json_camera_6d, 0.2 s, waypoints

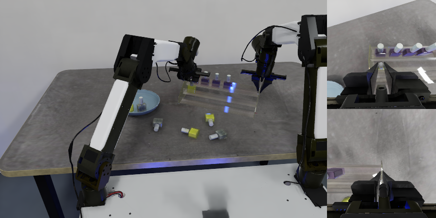R 393 -76 1055, 7 74 67, 93 20 -32, 4. L 122 -122 1103, 27 31 91, 92 20 -34, 15. Camera 581, -1 -85 -53
{"right": {"position": [0.393, -0.076, 1.055], "rotation": [0.372, -0.647, 0.666, 0.925, 0.201, -0.322], "gripper": 0.004}, "left": {"position": [0.122, -0.122, 1.103], "rotation": [0.287, -0.928, 0.237, 0.921, 0.198, -0.337], "gripper": 0.015}}

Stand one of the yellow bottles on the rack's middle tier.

{"right": {"position": [0.393, -0.076, 1.055], "rotation": [0.371, -0.648, 0.665, 0.926, 0.201, -0.321], "gripper": 0.000}, "left": {"position": [0.122, -0.122, 1.107], "rotation": [0.283, -0.934, 0.220, 0.923, 0.203, -0.326], "gripper": 0.000}}
